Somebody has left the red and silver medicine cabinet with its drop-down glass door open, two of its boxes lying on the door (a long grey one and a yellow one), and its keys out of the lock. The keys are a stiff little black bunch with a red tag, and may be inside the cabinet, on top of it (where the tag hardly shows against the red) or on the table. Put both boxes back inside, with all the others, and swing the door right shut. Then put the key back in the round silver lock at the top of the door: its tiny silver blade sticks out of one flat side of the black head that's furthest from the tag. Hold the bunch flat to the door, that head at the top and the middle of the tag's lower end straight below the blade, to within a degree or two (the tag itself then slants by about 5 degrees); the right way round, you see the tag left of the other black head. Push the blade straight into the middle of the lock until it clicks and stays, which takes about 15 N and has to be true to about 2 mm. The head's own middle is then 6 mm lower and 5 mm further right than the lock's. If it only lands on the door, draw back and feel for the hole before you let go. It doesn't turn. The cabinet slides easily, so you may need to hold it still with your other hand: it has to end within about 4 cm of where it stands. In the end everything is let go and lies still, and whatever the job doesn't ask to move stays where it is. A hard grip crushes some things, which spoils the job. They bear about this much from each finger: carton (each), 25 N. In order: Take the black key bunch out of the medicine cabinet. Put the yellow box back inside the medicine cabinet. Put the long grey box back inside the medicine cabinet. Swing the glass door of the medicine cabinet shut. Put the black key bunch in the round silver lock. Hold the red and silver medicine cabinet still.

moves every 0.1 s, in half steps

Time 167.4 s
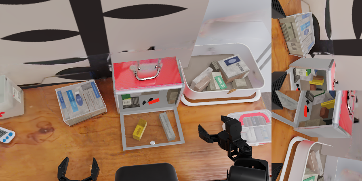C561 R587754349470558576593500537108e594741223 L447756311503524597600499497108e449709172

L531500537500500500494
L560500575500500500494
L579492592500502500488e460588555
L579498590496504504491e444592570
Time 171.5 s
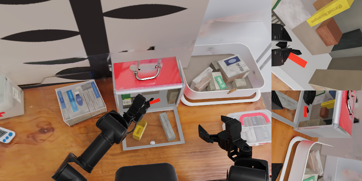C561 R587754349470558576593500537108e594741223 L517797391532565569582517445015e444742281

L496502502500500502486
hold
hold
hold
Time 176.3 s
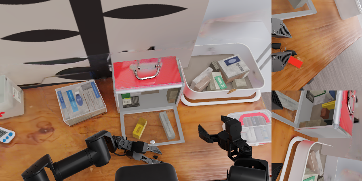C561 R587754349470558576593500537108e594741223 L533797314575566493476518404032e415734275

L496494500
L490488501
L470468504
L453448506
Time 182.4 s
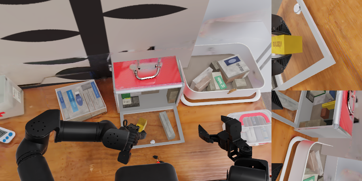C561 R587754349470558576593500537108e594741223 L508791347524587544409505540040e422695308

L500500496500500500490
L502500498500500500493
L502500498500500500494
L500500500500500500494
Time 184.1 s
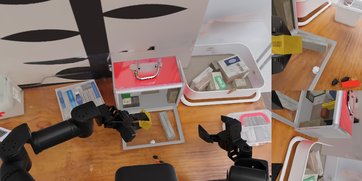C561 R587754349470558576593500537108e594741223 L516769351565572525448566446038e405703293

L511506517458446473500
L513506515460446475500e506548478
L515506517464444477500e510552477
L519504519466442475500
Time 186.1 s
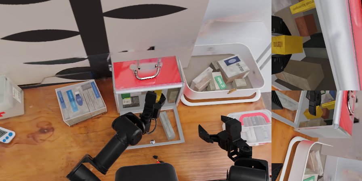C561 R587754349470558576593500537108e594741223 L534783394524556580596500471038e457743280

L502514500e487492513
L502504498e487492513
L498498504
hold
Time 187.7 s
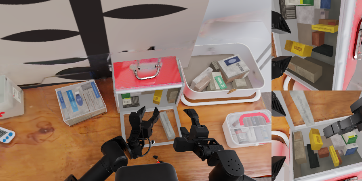C561 R561761354478562575513426566086e636713247 L523774370526548584596477484051e438750260

R475520492504454442495 L448476420495472431511
R477518492504452442493e511464565 L442484417489474433521
R476516494504450444495 L441494411483478432516
R484518495502452446493 L437508411475480438524
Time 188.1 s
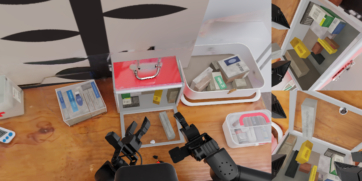C561 R555766351480571568453432556078e640704262 L511770351533539586569428506074e432750231

R486516495500450448495 L439524407466484443517
R488514495498448450493 L443536411460488451523
R492512497498448452495 L447550414453490458517
R492512495497446456500 L457564428458492469511e477464440
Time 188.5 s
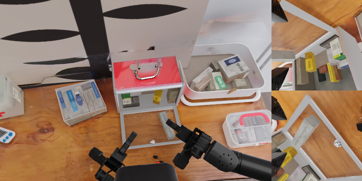C561 R552770348482580558414459531072e639701269 L500779333542551575538415536098e424743214

R492512493497444458500 L465578439462492477500e487474455
R495514490495442460500 L477578462479494488500
R491516485493440461500 L487574483
R496524478493442465500 L495546492
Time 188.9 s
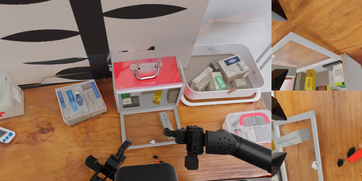C561 R551775342485588545401488489071e636702276 L496793327544557569531418548101e423740209

R494530467492442469500 L498516496
R498520480495468482500
R496502502500494496500
hold
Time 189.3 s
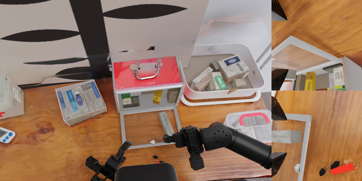C561 R551778339486591540404498471071e633705280 L496794326544557569531418548101e423740209

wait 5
R498506502500500500494
R498510504500500500494
R498512504500500500494
R498512504
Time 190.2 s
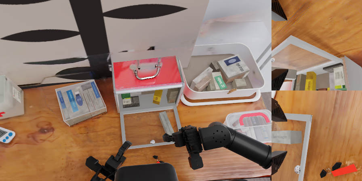C561 R550780340487590541404499471065e633706281 L496794326544557569531418548101e423740209

R496514502
R496514502
R496514502
R498514502
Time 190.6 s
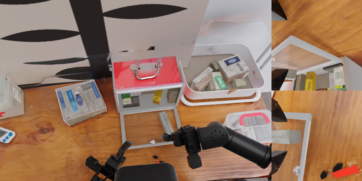C561 R550782341487590541404499471065e632708281 L496794326544557569531418548101e423740209

R496514502
R496514500
R496512500500500502500
R498514500500502500494
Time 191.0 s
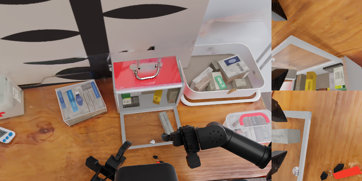C561 R549784342486590541404498471065e631709281 L496794326544557569531418548101e423740209

R500514502498502500494
R498514502498500500489
R498514502500498500492
R496512502500498500495
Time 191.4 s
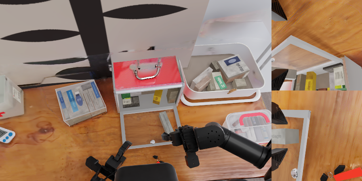C561 R549787343487590541404498472054e630711282 L496794326544557569531418548101e423740209

R498514502
R498514504
R498512504
R498510504
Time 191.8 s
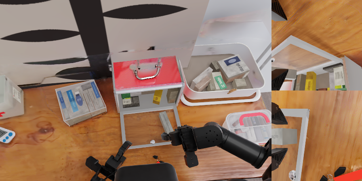C561 R548790344487590541404499472053e629712282 L496794326544557569531418548101e423740209

R498510502500500500495
R498508502500500500495
R498504500500500502488
R500502498500500502488
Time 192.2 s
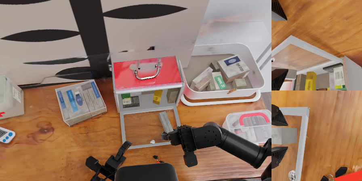C561 R548791345486590541404498472045e628713282 L496794326544557569531418548101e423740209

R502500496498500500488
R502498496500498500488
R502498500500498500489
R502498498500500500492
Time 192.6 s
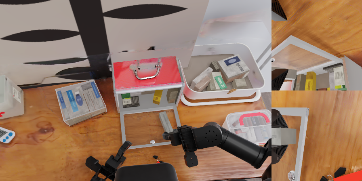C561 R548791344486590540404498472034e629712282 L496794326544557569531418548101e423740209

R500500498500500500494
R500500500500500500494
R496456502500502502494
R492412503500504504504
R483388515502512520500
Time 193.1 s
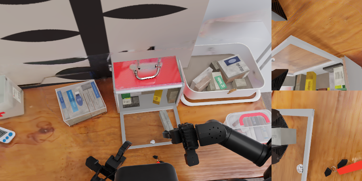C561 R546780344484590539403493475034e630709282 L496794326544557569531418548101e423740209

R475388518501520534500
R473406516492530546500
R467422513488538553500
R475446514482540553500
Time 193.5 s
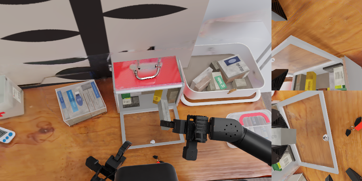C561 R539760347461583540409458499034e637700277 L496794326544557569531418548101e423740209

R475462508476540554500
R479476510472542550500
R481486511470542548500e508504475
R483492511466542548500e502514476
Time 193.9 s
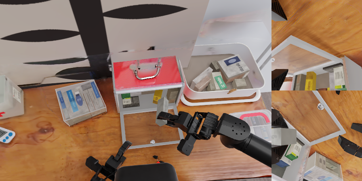C561 R534754350443573539437431536034e640697272 L496794326544557569531418548101e423740209

R485498511464544545500
R487502515465548541500
R485502511465548541500
R485504511465548539500
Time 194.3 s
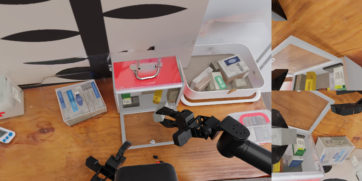C561 R532754354436564543478432570034e638703268 L496794326544557569531418548101e423740209

R489508515465550537500
R489506517467552540500
R488506519469552538500
R490510521469554538500
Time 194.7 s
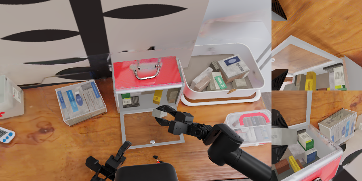C561 R531756358438559552520449583034e633715263 L496794326544557569531418548101e423740209

R488508523471554538500
R488510529475556540500
R487510537477556540500e377608460
R485518543479556542500
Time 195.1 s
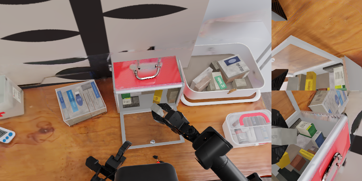C561 R529760366448553567569480570034e611738257 L496794326544557569531418548101e423740209

R486520553481558543500
R477530568486540531500
R465530586492520519500
R465522590499508508500
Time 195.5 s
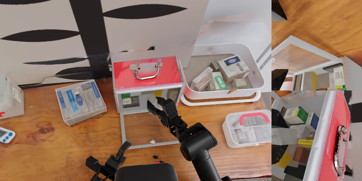C561 R526765378456551574586499552034e589748257 L496794326544557569531418548101e423740209

R462518581
R465514565e485490567
R466510554e493488560
R484514531
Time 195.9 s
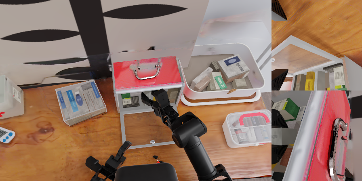C561 R518769393456550575586500551034e585747270 L496794327544557569531418548101e423740209

R493516512
R498514500
R500506498
Re508496505
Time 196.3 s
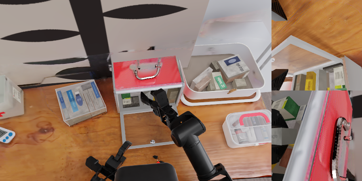C561 R518771393456550575586500551034e585747270 L496794327544557569531418548101e423740209

hold
hold
hold
hold
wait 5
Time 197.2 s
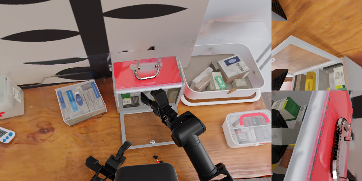C561 R518771393456550575586500551034e586747271 L496794327544557569531418548101e423740209

R500500500500500500515
R500500500500500500515
R507498490498500500512
R512496481498500500505
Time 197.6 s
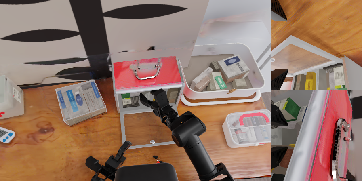C561 R518770392455550574586500551047e587746270 L496794327544557569531418548101e423740209

R525492462e538498473
R532494446e547496458
R546488423
R550480404
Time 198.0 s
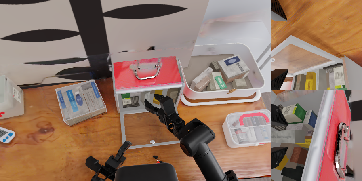C561 R525767380455550574586500551048e596745263 L496794327544557569531418548101e423740209

R538484419506482474500
R523490440512464449500
R511486457517454441500
R503484466518450443500
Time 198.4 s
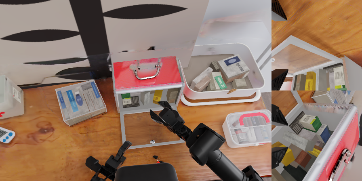C561 R529765368455559568565469570048e614734265 L496794327544557569531418548101e423740209

R504490470518448443500
R504490470518446443500
R504490470518444445500
R502490472518444447500
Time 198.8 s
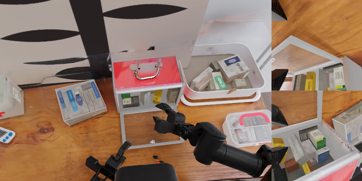C561 R530763362456569558515442580048e628715279 L496794327544557569531418548101e423740209

R504492472518444449496
R502492470518442451500
R504494472518442451500
R504496474518442453500
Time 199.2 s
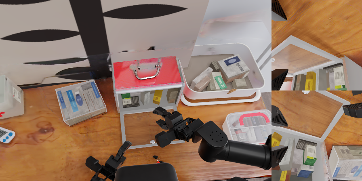C561 R530762355459577548459437566045e633701284 L496794327544557569531418548101e424740210

R504498474516442453500 L515502519
R506498474516442453500 L527502540
R504496478516442455500 L532502551
R506498478514442455500 L532502551
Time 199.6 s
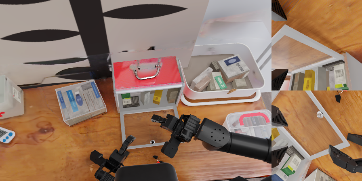C561 R531762348468586540417454532045e633696288 L501794335544557569530418548101e429745215

R500496476513440457500 L530498546
R496496476511438457500e473508538 L529492540
R496498476509438457495e462512549 L516464525
R492498475509438459495 L505432514504502498500
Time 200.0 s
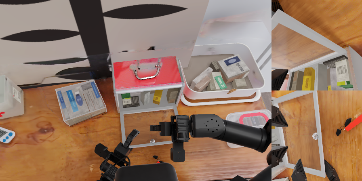C561 R532763342479592534402480492044e628697295 L505793340544559568531419550101e433748221

R492500473505438458500 L498406520510502495500
R488504469501438458500 L494400524512500495500
R489508467499436458500 L491398535513498493500
R487514463497436458500 L491400543513500493500
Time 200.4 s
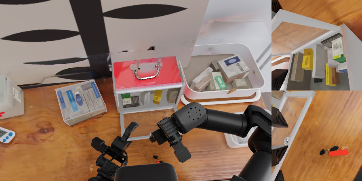C561 R531765334497596528419514443041e612696310 L505772345547551572527414543101e431749224

R487522461493436457500 L490404555513500493500
R485528457489436459500e391464566 L487408563513500493500e513512545
R484540453487438459500e377460559 L484418571513498493500e514512553
R486546451487438457500 L482424579513498493500
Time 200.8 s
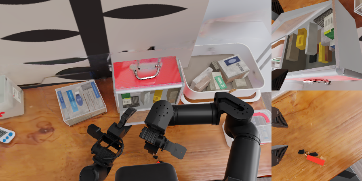C561 R529772323514597521460525412041e591691322 L503755358550543575523410537101e433751233

R486556453488454469500 L483438585512498495500
R483560459493474483500 L483448587512498495500
R485560461496490494500e450510502 L484464579510500495500
R483558463e460504501 L485474569508500497500
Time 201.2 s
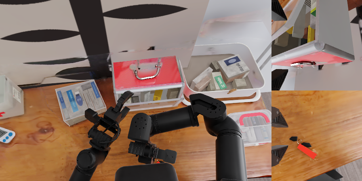C561 R526783315521596519477524405041e576693324 L501747372552536578519407530101e433751245

R493528487 L488484557506498498500
R498510494 L490490547506498498500
Re490482505 L493496536
R498502498e488478505 L492498531502500498500e486492527
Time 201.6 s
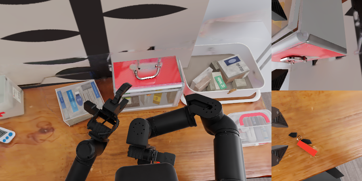C561 R525787313521596519478524405041e573692325 L499744383552532579517405526101e434750253

R498496504 L495498518e487492517
L498502506
R496500496
L498502502
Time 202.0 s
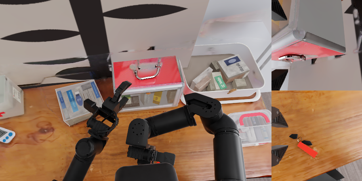C561 R525786314521596520478525406041e573691325 L499744384552531579517405526102e432750255

L498502502
L498502502
hold
hold
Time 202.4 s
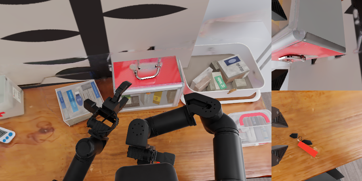C561 R525786313521596520478525406041e573691325 L499744384552531579517405526102e432750255

hold
R508524507
R511544511500500504500
R514540503
R512530501498502502494
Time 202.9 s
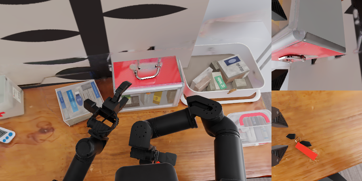C561 R526793315519596521479525405040e574695324 L499744384552531579517405526102e432750255

R508528505498500502494
R508528505498502500495
R506516502
R504512500500500500493
